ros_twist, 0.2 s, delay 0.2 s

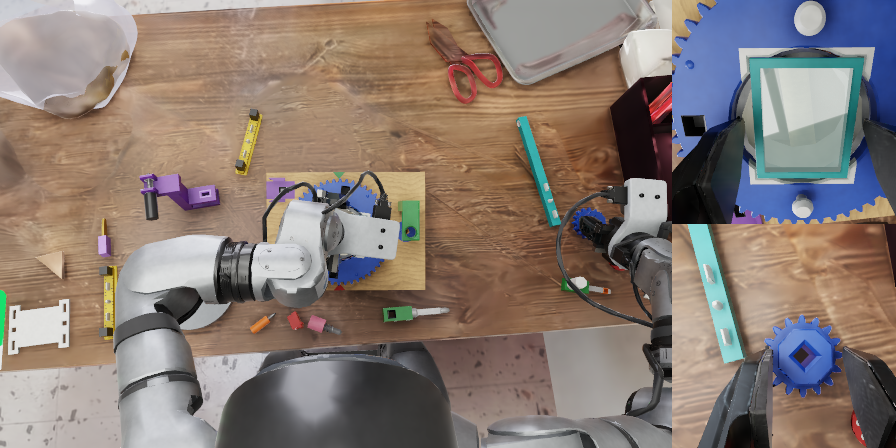R 261 -397 45, 56 -8 -82, -14 -99 0, 37. L 259 -2 83, 20 -20 -96, -95 19 -24, 66. Camera 106 9 737, 24 -1 -97, -5 -100 0

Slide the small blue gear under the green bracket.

right_twist: {linear: {x: -0.001, y: -0.002, z: 0.000}, angular: {x: 0.00, y: 0.00, z: 0.00}}
right_gripper: {position: 0.038}
left_twist: {linear: {x: 0.000, y: 0.000, z: 0.000}, angular: {x: 0.00, y: 0.00, z: 0.00}}
left_gripper: {position: 0.068}
